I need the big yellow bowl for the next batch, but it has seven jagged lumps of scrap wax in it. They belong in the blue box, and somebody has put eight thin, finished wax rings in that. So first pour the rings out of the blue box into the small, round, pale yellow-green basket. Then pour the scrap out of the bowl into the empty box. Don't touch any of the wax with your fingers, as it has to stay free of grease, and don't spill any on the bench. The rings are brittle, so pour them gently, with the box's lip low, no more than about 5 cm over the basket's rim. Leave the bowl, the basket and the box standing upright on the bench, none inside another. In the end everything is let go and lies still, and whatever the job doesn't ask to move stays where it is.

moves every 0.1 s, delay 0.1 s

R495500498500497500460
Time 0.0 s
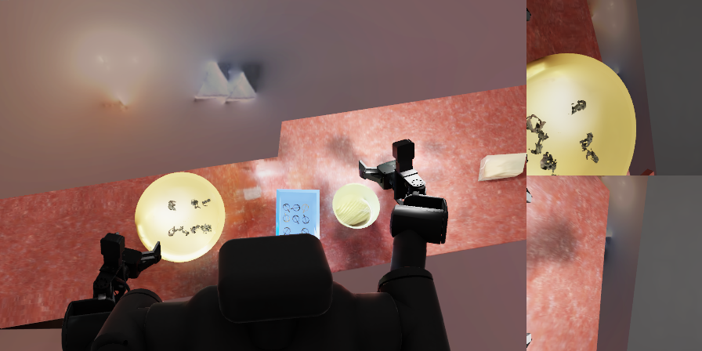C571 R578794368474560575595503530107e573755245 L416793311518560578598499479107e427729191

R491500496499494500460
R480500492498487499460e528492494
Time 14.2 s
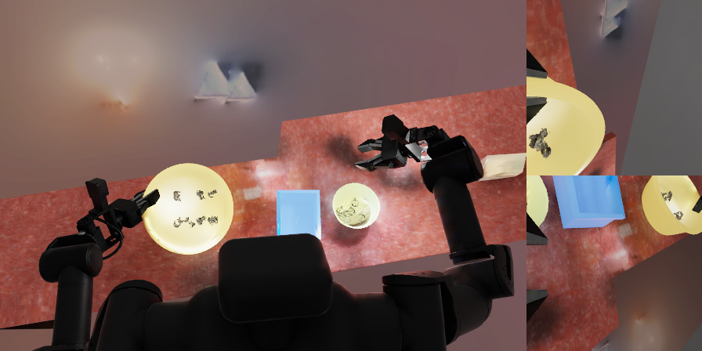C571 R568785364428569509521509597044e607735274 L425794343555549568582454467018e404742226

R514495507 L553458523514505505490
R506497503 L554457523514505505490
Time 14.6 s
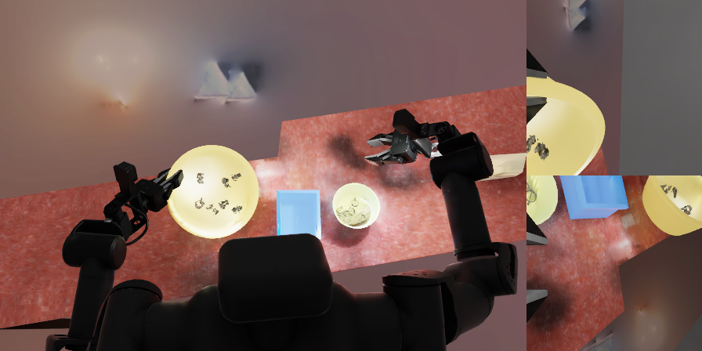C571 R571784366429569511523508597044e608734275 L446778353555541573584469455017e407745230

R502499501 L556458518515505504490
R501498501 L558458517515505504490
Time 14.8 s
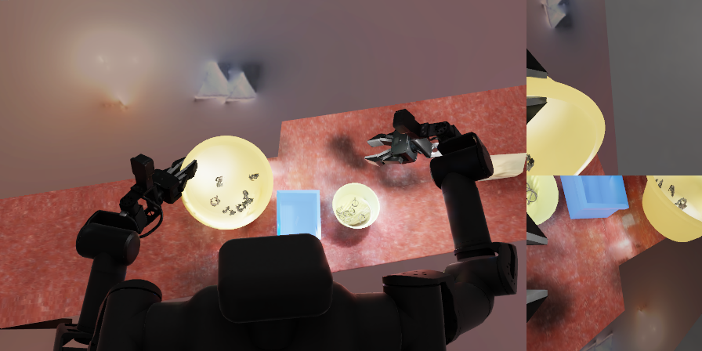C571 R571784366429569511523508597044e608734275 L456770357555536575583478449017e409747233

R501498500 L560463515515505504490
R501499500 L563465514516505504490
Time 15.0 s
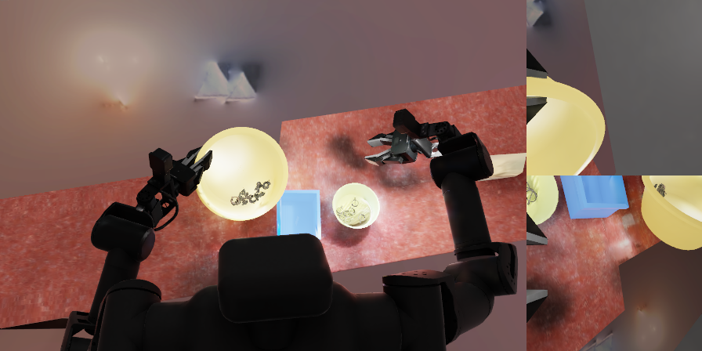C571 R571784366429569511523508597044e608734275 L468763361556531577583487445017e412750238

R502499500 L562474512515505504490
R502499500 L562479510515506504490
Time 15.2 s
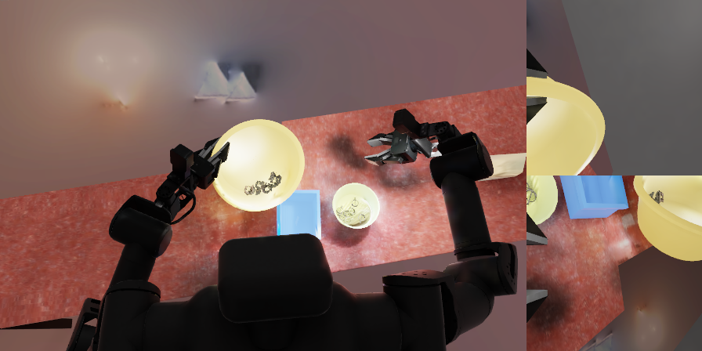C571 R571784366429569511523508597044e608734275 L480757364557524578581497442017e416752243

R502499500 L549489507512505503490
R502499500 L539494505509504501490
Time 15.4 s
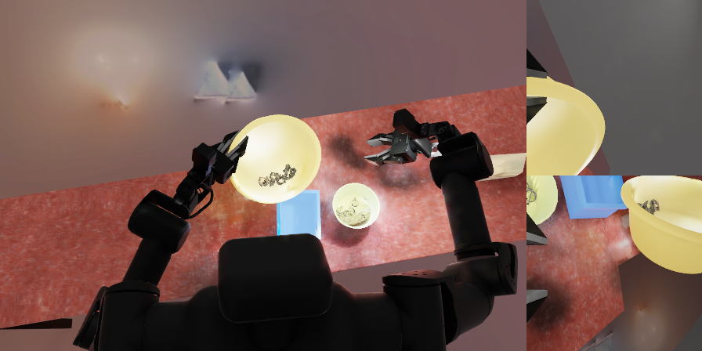C571 R571784366429569511523508597044e608734275 L490755366559519578579504439017e419753247

R502499500 L520498503505501501490
R502499500 L507498500
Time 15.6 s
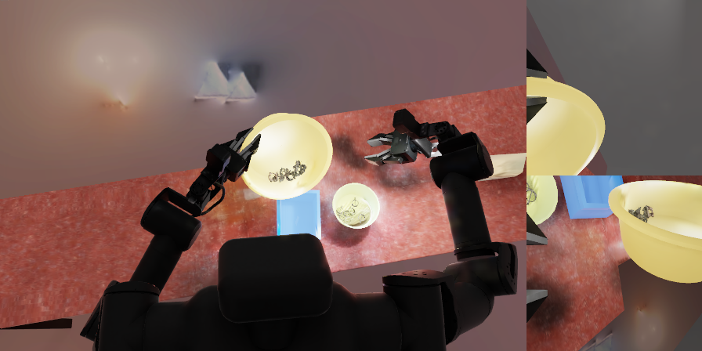C571 R571784366429569511523508597044e608734275 L495755367560517578578507438017e421754249

L500497500
L500497500
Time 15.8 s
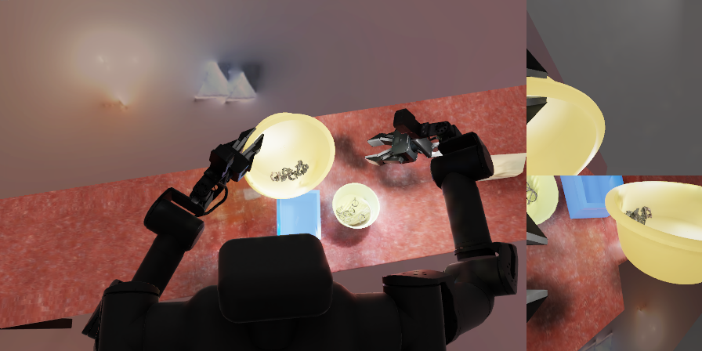C571 R571784366429569511523508597044e608734275 L495755367560517578578508438017e421754249

L500498500
L500498500
L500498500
L500498500
L500498500
L500498500
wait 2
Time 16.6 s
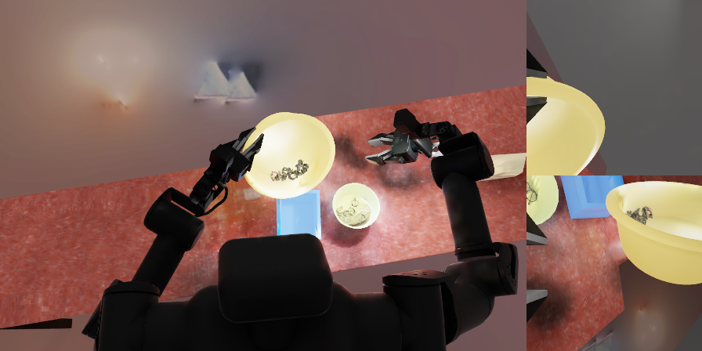C571 R572784366429569511523508597044e608733275 L495755367560516578579508439017e421754249

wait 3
L502498496503502500490
L504497491506503501490
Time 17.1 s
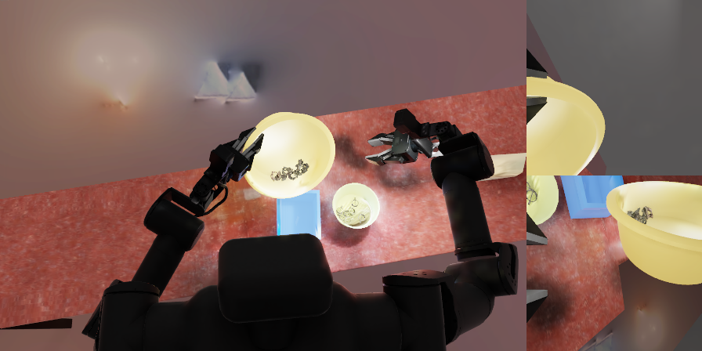C571 R572784366429569511523508597044e608733275 L496753367561514578578509438017e421754249

L509499480511506503490
L513498471516509504490
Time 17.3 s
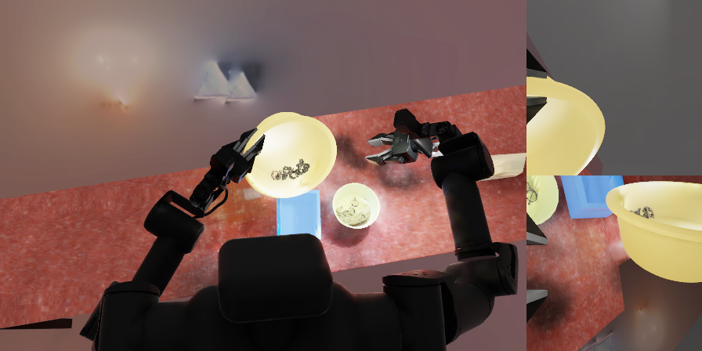C571 R572784366429569511523508597044e608733275 L497752364563509577576516437017e419753247

L514498466518510505490
L513498465518509505490
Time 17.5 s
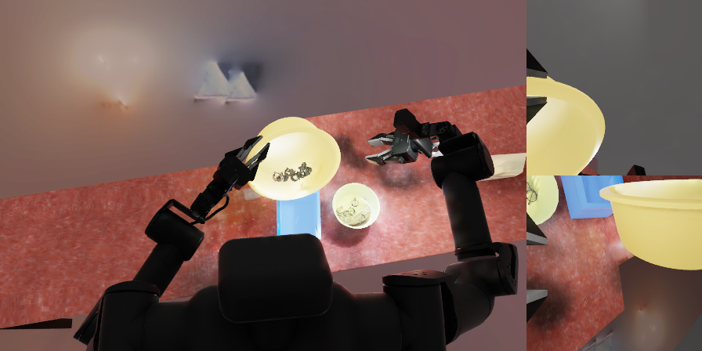C571 R572784366429569511523508597044e608733275 L500750357568500573570528434017e416752244

L511497468516507504490
L508497471515505504490
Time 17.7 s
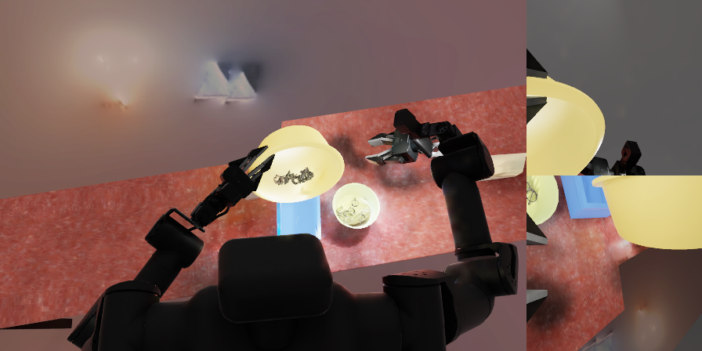C571 R572784366429569511523508597044e608733275 L503749350572494569565539435017e414751242

L505497475513503503490
L503498477511501502490
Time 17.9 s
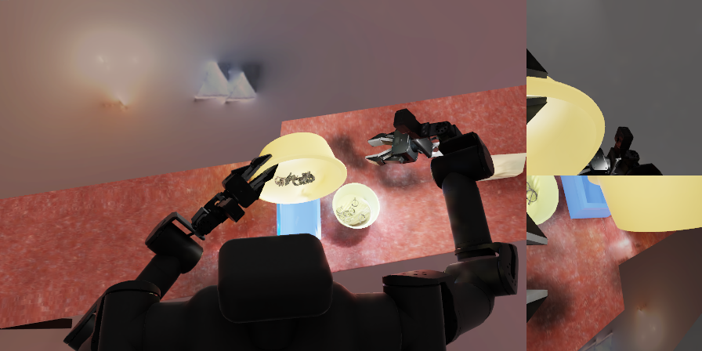C571 R572784366429569511523508597044e608733275 L505747345574488566563548438017e413750241

L503499478511500502490
L503500478510501502490
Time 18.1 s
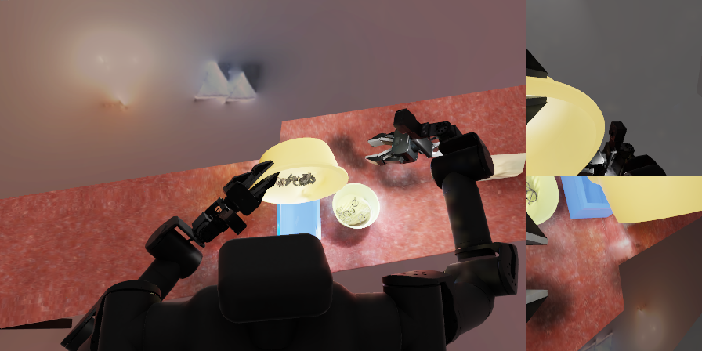C571 R572784366429569511523508597044e608733275 L506746340574483565562554443017e412750239

L503501479510501502490
L502501479511500502490
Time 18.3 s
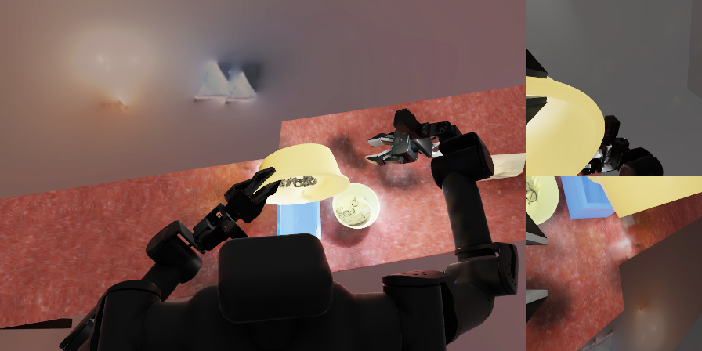C571 R572784366429569511523508597044e608733275 L506746336575479563561559447017e411749237

L503503479510500502490
L503504479510500502490
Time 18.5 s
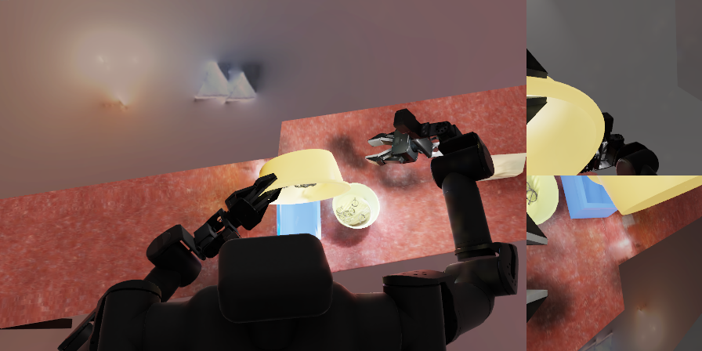C571 R572784366429569511523508597044e608733275 L507746331575475561560564452017e411749236

L503504478510500502490
L502504478510500502490
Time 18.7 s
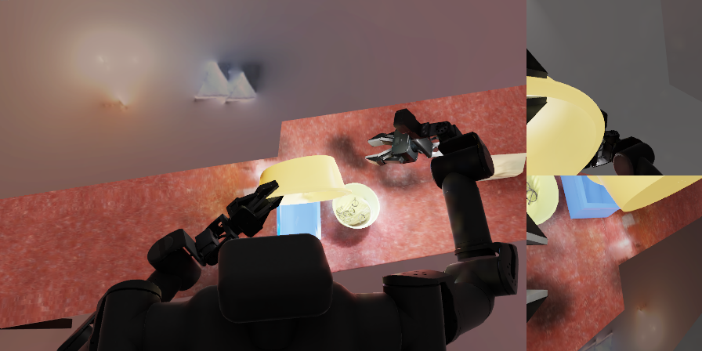C571 R572784366429569511523508597044e608733275 L508746326576472559559569458017e411749235

L502505480510500502490
L502506481510500502490
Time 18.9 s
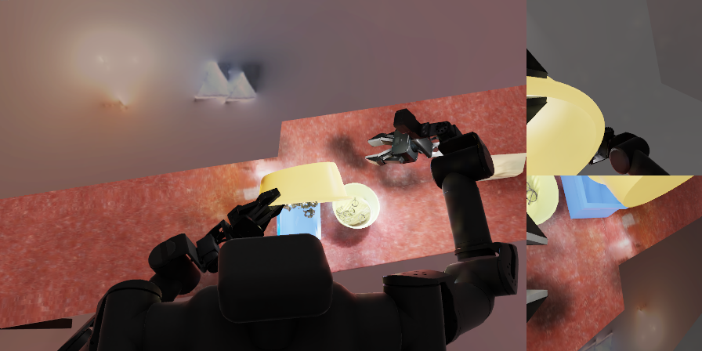C571 R572784366429569511523508597044e608733275 L509746322576468556558573464017e411748233

L502505486507500501490
L501504491504500501490
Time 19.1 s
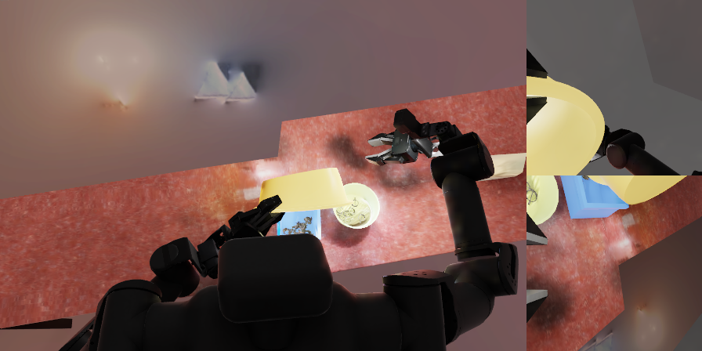C571 R572784366429569511523508597044e608733275 L509747319576465554557576468017e411748233

L500503497
L499502500
